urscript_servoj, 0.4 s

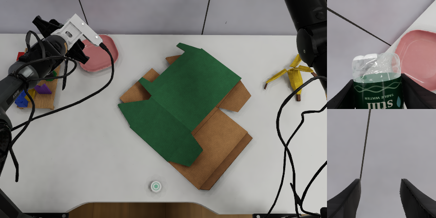R joints 10 88 -80 -11 -8 1, 502 -220 473, 98 19 6, 18 -97 17, 50. L joints -8 108 -72 48 14 -8, 520 265 163, 75 5 -65, -43 -72 -55, 56. Camera -5 2 856, 39 -1 -92, 0 -100 1
servoj([0.1755, 1.5290, -1.4026, -0.1969, -0.1433, 0.0133]) # right
rq_move(135) # right
servoj([-0.1380, 1.8908, -1.2628, 0.8454, 0.2415, -0.1414]) # left
rq_move(122) # left

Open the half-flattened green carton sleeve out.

servoj([0.1579, 1.5140, -1.3853, -0.1698, -0.0916, 0.0512]) # right
rq_move(134) # right
servoj([-0.1472, 1.9324, -1.3335, 0.8357, 0.3344, -0.1751]) # left
rq_move(219) # left
